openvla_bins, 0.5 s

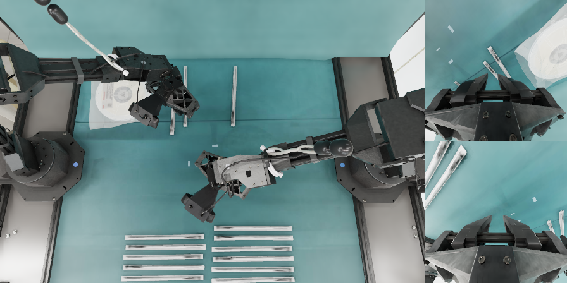R 33 97 747, 5 19 98, -81 -56 15, 26. L -103 -96 795, 3 34 94, -81 -54 22, 25. Camera 796, -1 -29 -96

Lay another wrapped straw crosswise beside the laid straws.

93 99 138 138 124 98 110 124 99 138 121 114 104 108
